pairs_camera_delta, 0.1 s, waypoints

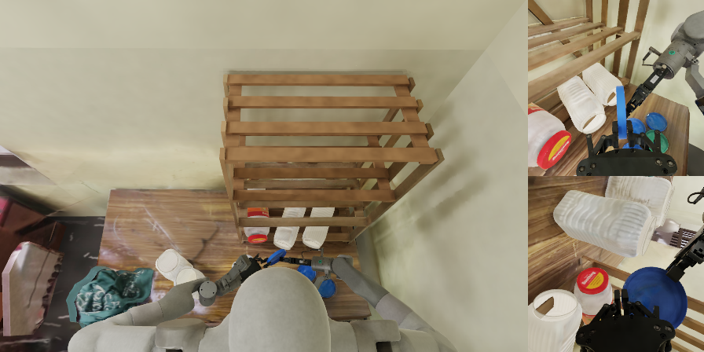R 78 350 1145, -87 4 49, -48 -30 -82, 3. L 11 343 1086, 81 -27 52, 55 65 -52, 12. Camera 1412, 1 -49 -87

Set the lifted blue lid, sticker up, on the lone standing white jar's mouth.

R: position x=+0 y=-1 z=+0 rotation rx=-0.1 ry=+0.0 rz=-0.1 grip=+14 | L: rotation rx=+0.0 ry=+0.1 rz=-0.2 grip=-12
